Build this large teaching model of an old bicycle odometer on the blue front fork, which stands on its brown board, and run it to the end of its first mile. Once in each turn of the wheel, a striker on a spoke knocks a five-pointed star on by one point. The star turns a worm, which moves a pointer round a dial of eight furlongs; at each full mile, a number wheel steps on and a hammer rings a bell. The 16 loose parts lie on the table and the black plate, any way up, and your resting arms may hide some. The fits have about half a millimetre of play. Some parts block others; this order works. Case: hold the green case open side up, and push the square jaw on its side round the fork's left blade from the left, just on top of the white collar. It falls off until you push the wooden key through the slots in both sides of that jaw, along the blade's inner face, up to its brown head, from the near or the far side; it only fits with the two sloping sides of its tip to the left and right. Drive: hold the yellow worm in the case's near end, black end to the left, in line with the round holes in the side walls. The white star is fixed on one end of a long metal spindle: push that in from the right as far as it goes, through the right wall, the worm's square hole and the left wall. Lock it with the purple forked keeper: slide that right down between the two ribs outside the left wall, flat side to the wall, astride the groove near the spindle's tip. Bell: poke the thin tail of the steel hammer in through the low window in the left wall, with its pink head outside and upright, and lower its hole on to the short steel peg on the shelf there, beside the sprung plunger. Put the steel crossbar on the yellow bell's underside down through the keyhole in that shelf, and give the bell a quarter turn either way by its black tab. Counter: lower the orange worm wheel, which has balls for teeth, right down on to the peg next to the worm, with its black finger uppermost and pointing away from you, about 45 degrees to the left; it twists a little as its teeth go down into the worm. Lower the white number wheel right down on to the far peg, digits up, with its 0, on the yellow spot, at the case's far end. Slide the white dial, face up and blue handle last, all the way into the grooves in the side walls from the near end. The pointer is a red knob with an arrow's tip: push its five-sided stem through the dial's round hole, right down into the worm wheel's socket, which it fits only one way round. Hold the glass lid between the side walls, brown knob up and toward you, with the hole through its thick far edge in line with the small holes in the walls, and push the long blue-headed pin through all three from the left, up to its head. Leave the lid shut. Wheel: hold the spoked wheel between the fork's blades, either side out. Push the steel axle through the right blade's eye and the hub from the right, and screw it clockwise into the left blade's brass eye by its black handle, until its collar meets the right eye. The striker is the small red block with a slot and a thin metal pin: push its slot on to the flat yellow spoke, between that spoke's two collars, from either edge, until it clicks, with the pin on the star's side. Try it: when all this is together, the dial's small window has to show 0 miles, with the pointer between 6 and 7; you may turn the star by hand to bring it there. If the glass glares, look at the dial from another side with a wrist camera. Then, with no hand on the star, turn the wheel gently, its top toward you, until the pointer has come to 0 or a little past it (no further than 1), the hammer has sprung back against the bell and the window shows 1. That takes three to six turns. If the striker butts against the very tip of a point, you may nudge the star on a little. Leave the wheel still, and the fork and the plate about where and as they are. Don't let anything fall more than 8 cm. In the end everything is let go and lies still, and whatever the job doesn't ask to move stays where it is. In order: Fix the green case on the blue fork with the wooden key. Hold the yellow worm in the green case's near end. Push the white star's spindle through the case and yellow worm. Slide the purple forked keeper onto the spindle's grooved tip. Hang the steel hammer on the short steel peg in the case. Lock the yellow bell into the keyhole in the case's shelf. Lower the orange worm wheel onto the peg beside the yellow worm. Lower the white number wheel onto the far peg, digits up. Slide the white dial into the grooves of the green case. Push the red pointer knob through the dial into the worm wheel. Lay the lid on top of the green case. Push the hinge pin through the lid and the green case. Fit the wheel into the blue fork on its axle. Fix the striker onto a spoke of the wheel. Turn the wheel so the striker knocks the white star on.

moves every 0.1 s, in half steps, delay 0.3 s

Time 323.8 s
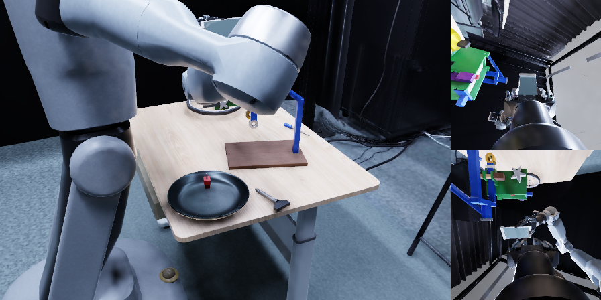C529 R485561520493491599400507493021e510535364 L500561532572466440490409539066e392515595

Re496508494 L500494498
L500496498
L500496498
L500496498
L500496500
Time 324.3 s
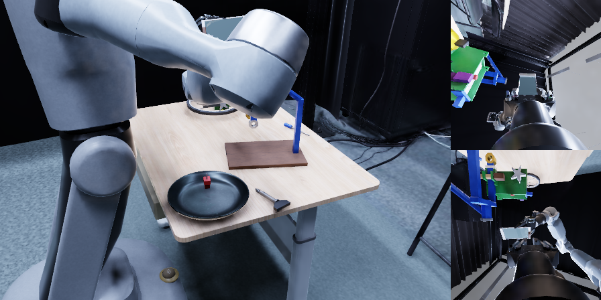C529 R485561520493492599400507493021e510536364 L500560533573466440491409540066e392515595

L498496500
L498496500
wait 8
R497498520500500498500
R496498534502498496500
R494494534
R500498528
R499498518502500500500e501524510
R499498514e496524506
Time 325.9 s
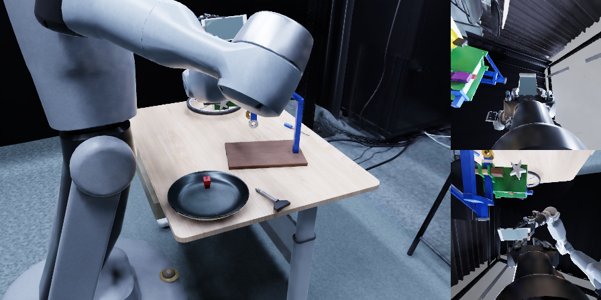C529 R484561525492491599401509493021e512537368 L500560532572466440490409541066e392515595

R499500512
R499498514
R501498512
R501498512
R499498512
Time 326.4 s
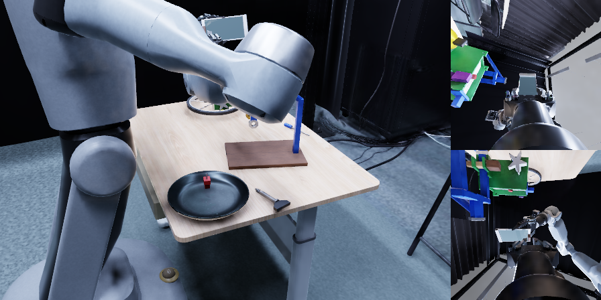C529 R484561529492490599401509492021e514541372 L500560532572466440490409541066e392515595

R499498512
R501498508e498512502
Re496510498
R500500500500500500479
R500500500500500500479
